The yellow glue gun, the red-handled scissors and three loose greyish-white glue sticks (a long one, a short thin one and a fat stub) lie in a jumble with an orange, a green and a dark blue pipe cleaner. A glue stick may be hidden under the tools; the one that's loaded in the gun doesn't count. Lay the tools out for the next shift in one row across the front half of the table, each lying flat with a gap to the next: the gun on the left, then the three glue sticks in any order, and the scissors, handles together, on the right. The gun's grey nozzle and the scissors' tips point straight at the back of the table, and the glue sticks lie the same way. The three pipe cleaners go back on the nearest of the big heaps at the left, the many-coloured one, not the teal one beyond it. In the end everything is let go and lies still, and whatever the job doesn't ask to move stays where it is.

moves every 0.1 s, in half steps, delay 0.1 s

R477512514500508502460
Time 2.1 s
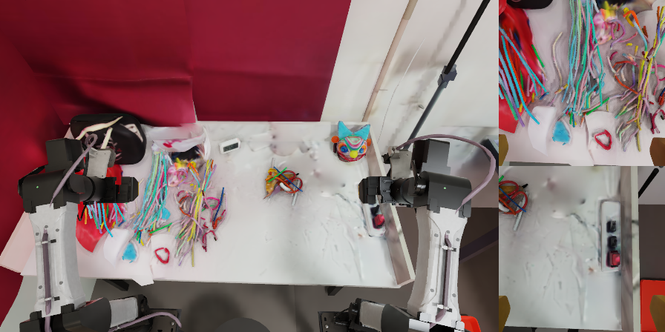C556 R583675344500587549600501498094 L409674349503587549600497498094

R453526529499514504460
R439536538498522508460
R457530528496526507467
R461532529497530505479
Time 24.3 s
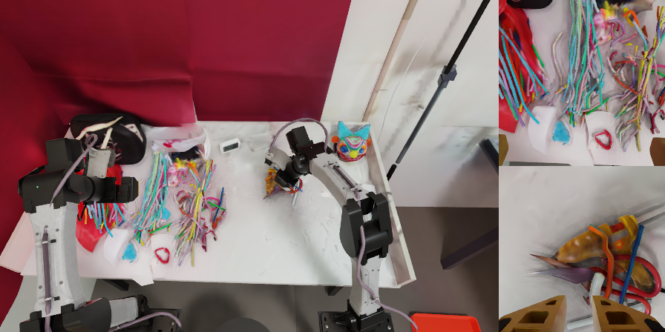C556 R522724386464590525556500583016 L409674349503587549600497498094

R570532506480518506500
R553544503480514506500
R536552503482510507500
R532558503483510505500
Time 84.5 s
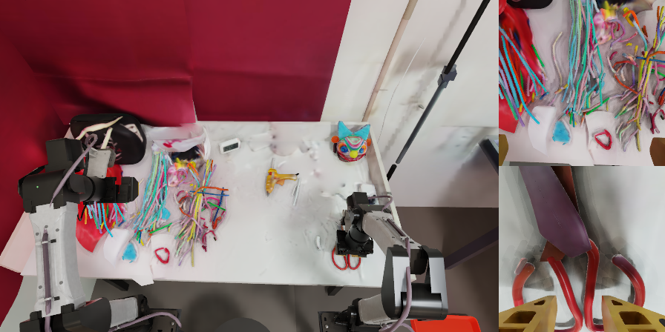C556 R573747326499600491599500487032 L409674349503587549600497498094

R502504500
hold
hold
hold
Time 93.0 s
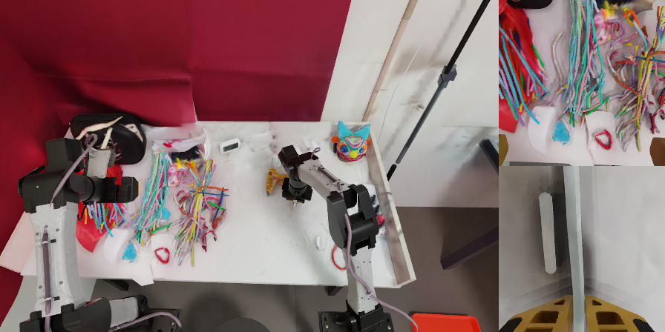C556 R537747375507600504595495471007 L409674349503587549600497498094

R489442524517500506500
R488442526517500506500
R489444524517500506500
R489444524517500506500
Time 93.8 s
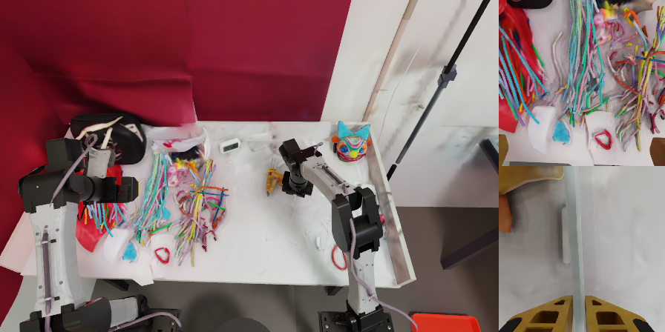C556 R536739378504599511596499470007 L409674349503587549600497498094

R500506498
R500506498
R500506498
R500506500
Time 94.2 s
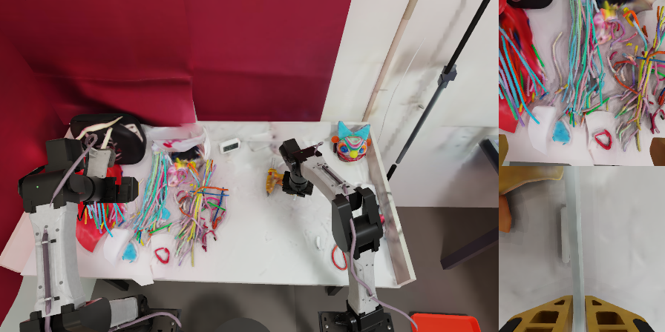C556 R537739378505599511595499470007 L409674349503587549600497498094

R500506500
R500506500
R500506500
R500506500
R500504500
R502504470498496500500
R506504440498492500500
R510502414498488500500
R505488409502484502500
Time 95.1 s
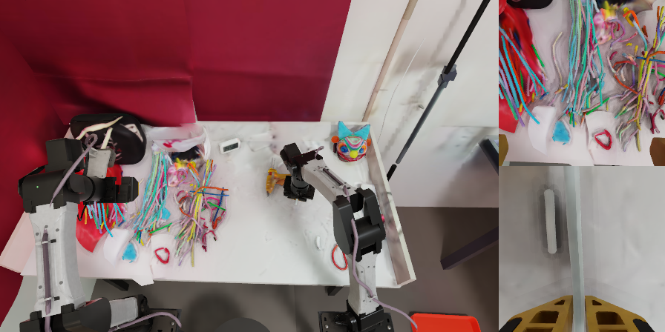C556 R538741373506599509596497471007 L409674349503587549600497498094

R502484411505482503500
R505488409504482503500
R505494405502482502500
R505498405500482502500
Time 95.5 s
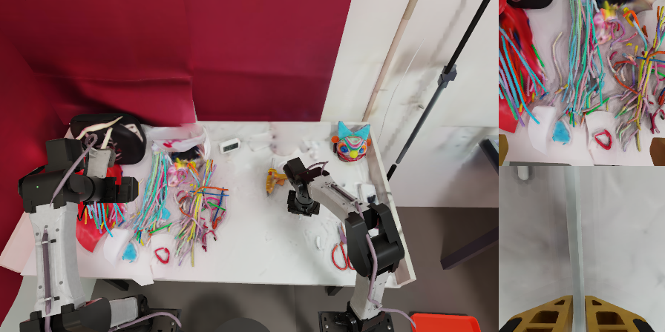C556 R540739358505599511597498477007 L409674349503587549600497498094

R505498407500482502500
R505500409502482502500
R505502407502482502500
R505504409502482502500
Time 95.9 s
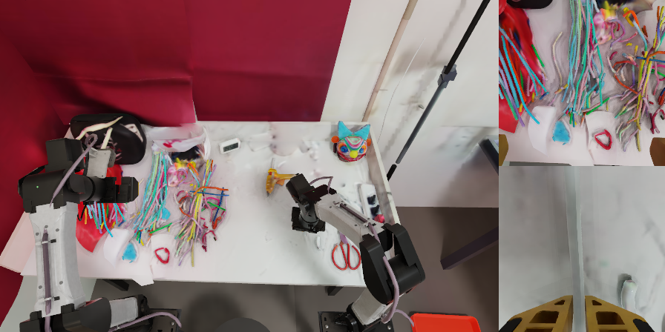C556 R541738344504599511599497484007 L409674349503587549600497498094

R503504437500486502500
R502518451500490502500
R503530458500490502500
R504536452498490502500
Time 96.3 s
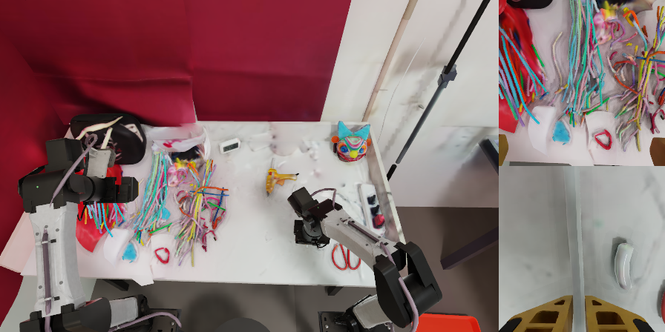C556 R542739335503599512599498489007 L409674349503587549600497498094

R502530460498492502500
R501524465500492502500
R501518474500494502500
R500518480500494502500
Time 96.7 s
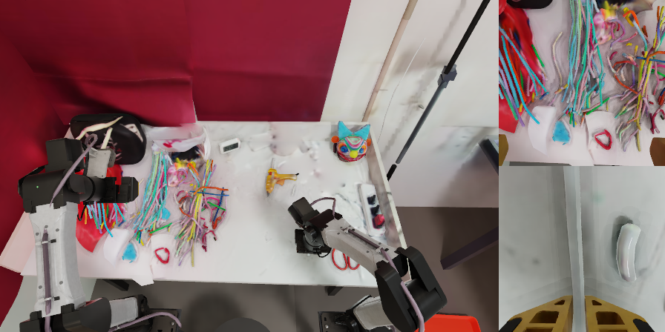C556 R542743330503599512600498492007 L409674349503587549600497498094

R499520485
R501524486
R501522486
R501522486
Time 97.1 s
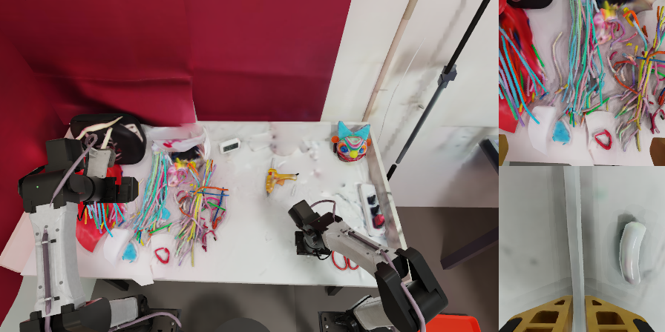C556 R542744330502599513600499492007 L409674349503587549600497498094

R501524486
R503526484494496499500
R504524482494496499500
R504524482494496499500
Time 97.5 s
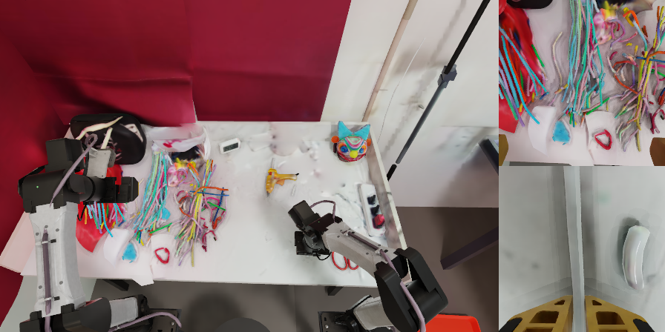C556 R542745330502599515600500492007 L409674349503587549600497498094

R504522482494496499500
R504520482494496499521
R504520482494496499521
R504520482494496499511
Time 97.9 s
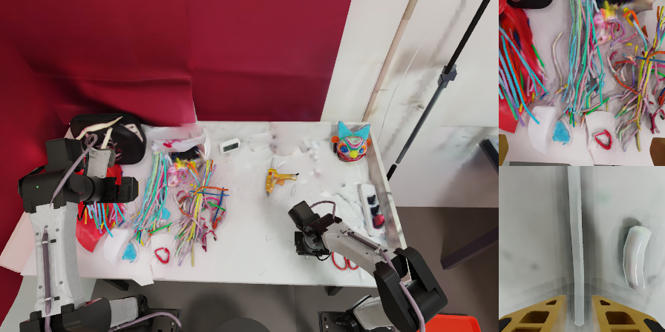C556 R542745330502599515600500492021 L409674349503587549600497498094

R503516484494496499500
R500508490
R497504495
R496502497
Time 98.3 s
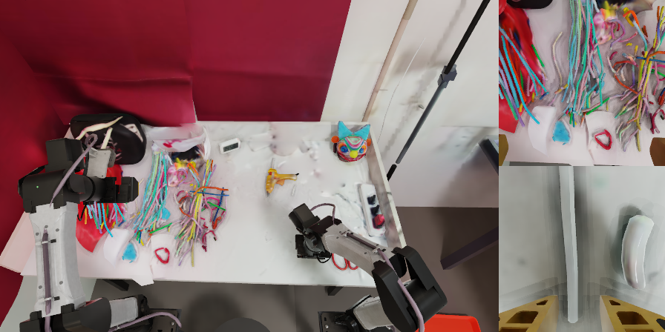C556 R543747328502599512600498493027 L409674349503587549600497498094

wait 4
R499496504
R497490505
R494480509
R493468515
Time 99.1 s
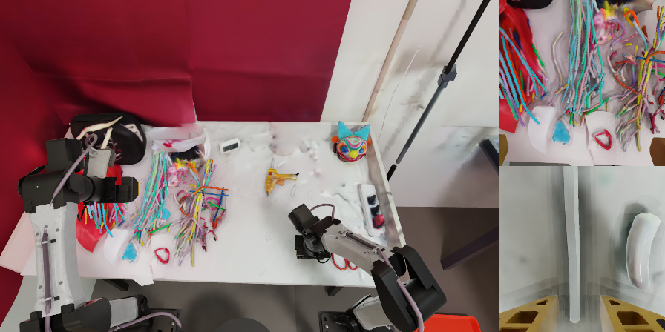C556 R542748328502599511600498494027 L409674349503587549600497498094

R490448518
R488434518
R488424540507504504500
R486412567509508506500
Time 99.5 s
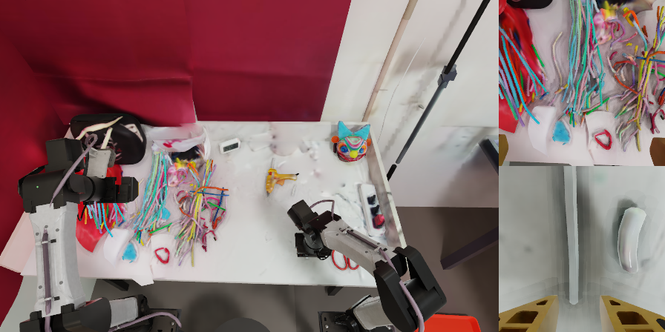C556 R542743327504600508600496494027 L409674349503587549600497498094

R485430593511512506500
R492462600507514504500
R500486588502514500500
R500488588500514500495
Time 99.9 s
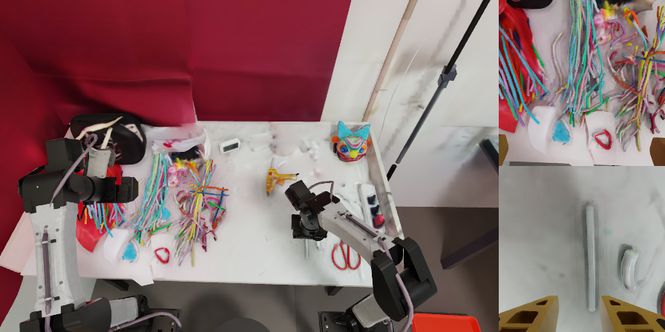C556 R539735340503599511599499490027 L409674349503587549600497498094

R497482591502514500495
R496482599504516501500
R500484569504512501500
R502486570504514501500
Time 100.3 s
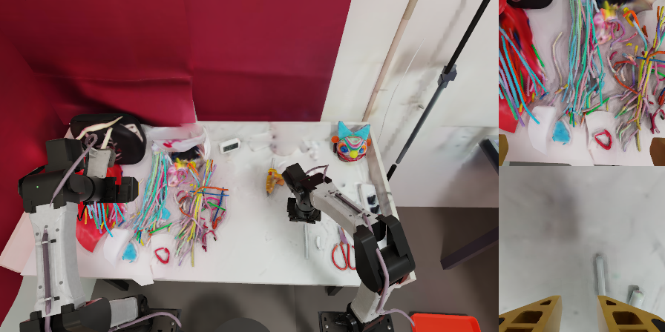C556 R538735353504599510599498485022 L409674349503587549600497498094

R502484578504514501500
R500484598504518501500
R506488569504516501500
R506488569504516501500
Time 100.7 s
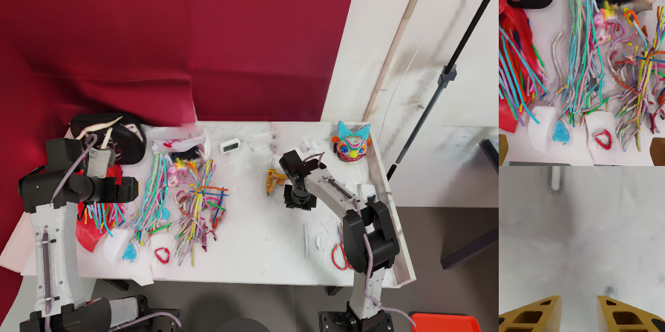C556 R536735364504599510598498481022 L409674349503587549600497498094

R505488577504518501500
R504488591506520501500
R508492571504518501500
R511502553502516500500
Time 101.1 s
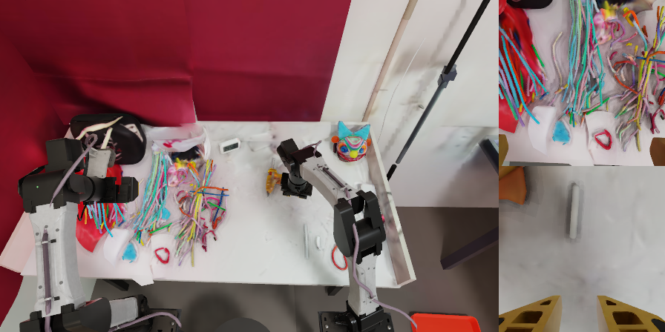C556 R534735375504599510597499477022 L409674349503587549600497498094

R511508543502514500500
R512512539502514498500
R514512533502512498500
R514506531504512499500
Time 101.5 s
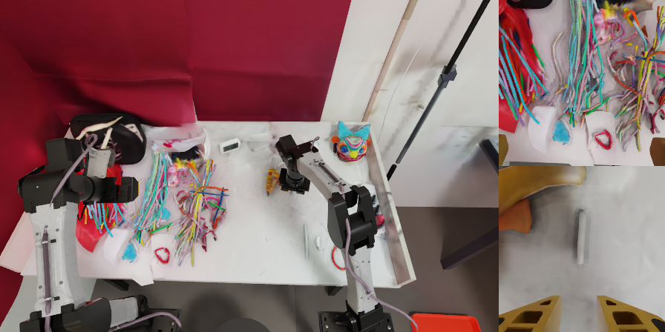C556 R534738380504599509597498474022 L409674349503587549600497498094

R516502532504512499500
R515500534506512499500
R515502534504512499500
R516502532504510499500
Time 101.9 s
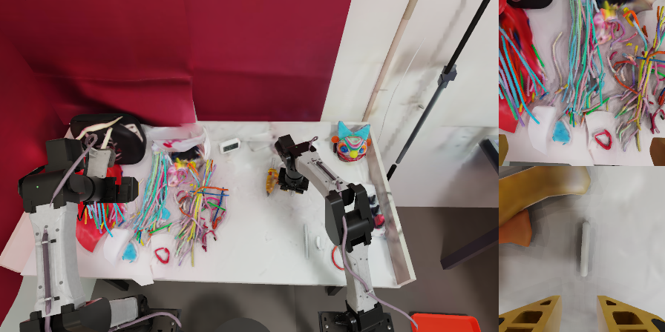C556 R533740382505600509596498473022 L409674349503587549600497498094

R516502530504510499500
R518496522504510499500
R516492520504510499500
R516490520506510499500
